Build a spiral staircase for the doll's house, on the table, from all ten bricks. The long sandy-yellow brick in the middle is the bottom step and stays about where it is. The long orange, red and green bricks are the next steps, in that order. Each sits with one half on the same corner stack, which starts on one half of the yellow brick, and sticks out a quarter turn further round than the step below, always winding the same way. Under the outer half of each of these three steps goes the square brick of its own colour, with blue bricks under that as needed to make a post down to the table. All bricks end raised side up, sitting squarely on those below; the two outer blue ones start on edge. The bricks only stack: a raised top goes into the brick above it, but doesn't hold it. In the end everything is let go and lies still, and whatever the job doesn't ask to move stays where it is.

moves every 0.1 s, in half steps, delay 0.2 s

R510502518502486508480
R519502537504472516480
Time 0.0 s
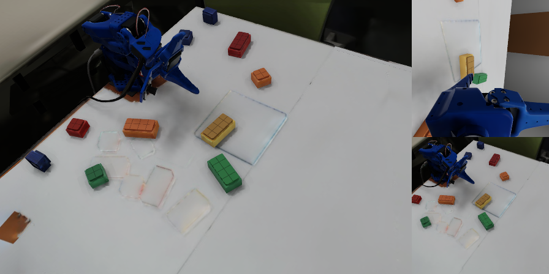C553 R484615361567550445462587533116

R520502545502464520466
R521504547502464520476
R519508547502464520466
R515506548502464520477
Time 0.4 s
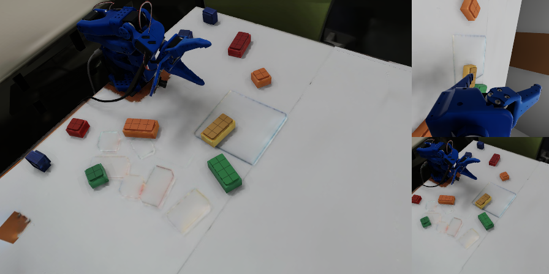C553 R488616369572558462447581524079

R511506547500466520479
R510504545498464519489
R506506546498466519494
R504506546498466519500
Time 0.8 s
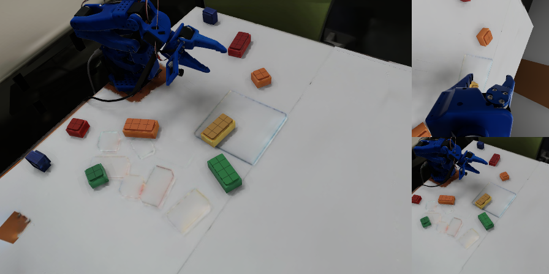C553 R491617379570568480432573508051

R500506545496466519500
R498506546496466519500
R497506544496464517500
R495506542494464518500
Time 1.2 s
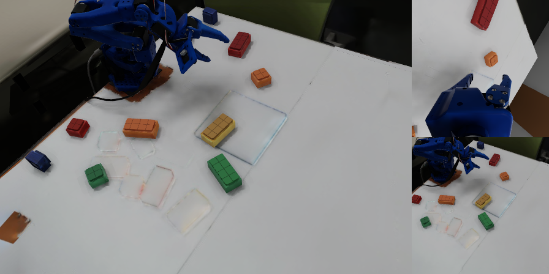C553 R491618389564577496423563489050

R491506543494466518500
R489506543494466518500
R486506540491464516500
R486506538491464516500
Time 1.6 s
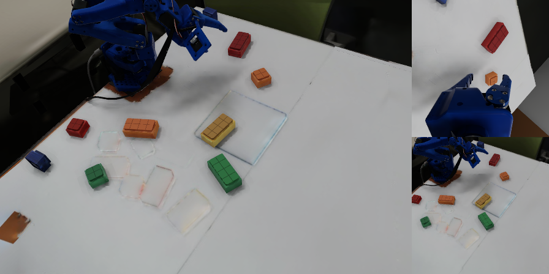C553 R489619398553584507422553467050

R484504538491466516500
R482506537491464516500
R479506535491464514500
R479506533489466515500
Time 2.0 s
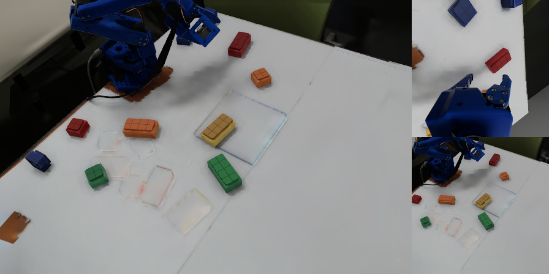C553 R486620406541590514428541444050

R479504533489464513500
R474506532489464513500
R474506528489464513500
R473506527487464513500
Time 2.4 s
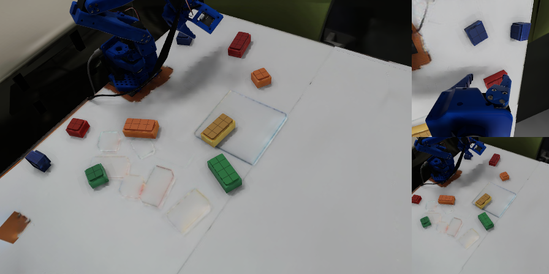C553 R480621412528595516441530425050

R471506525488464511500
R472506523488468511500
R483502514493480506500
R486504509493484506500
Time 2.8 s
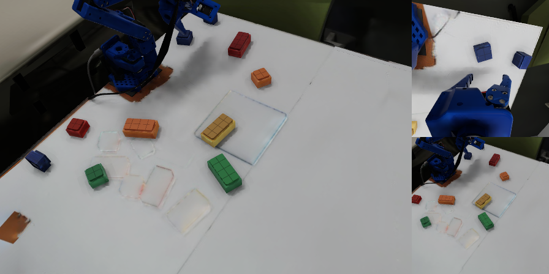C553 R474622418516598513460519410050

R486508509491482506500
R488508511491482506500
R490508508493486506500
R493506506495490503500
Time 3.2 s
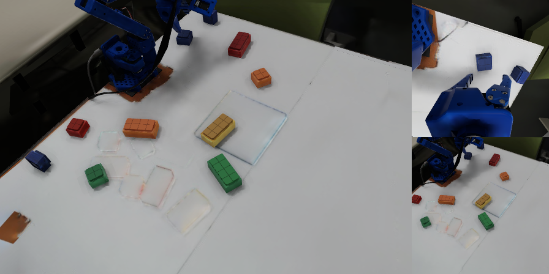C553 R472623419511599510470513406050

R499508504497496503500
R504512507
R503512505497498503500
R501508504
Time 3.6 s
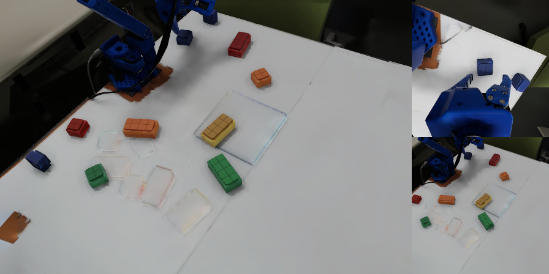C553 R471624420509599508473510404050

R503502503
hold
hold
hold
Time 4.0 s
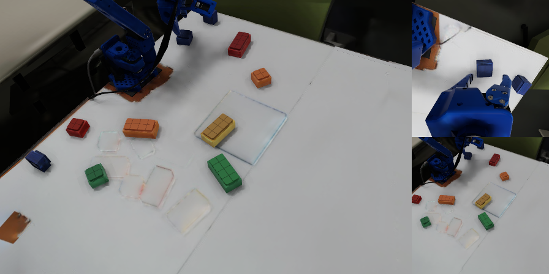C553 R471625420507600506474508404050

hold
hold
hold
R500518500495500505500
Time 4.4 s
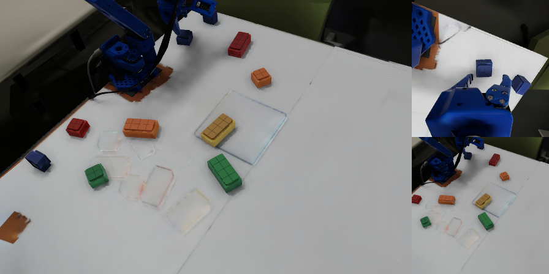C553 R471625421507600506474508404050

R502534500488500509500
R500536498488500511500
R500528498491500506500
R498518500
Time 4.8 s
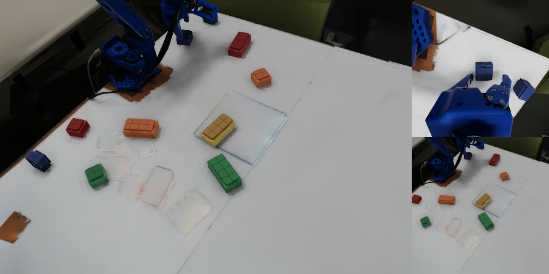C553 R471630421503600501474502403050

R498512500
R500506500
R498504498
R498502498498500500460
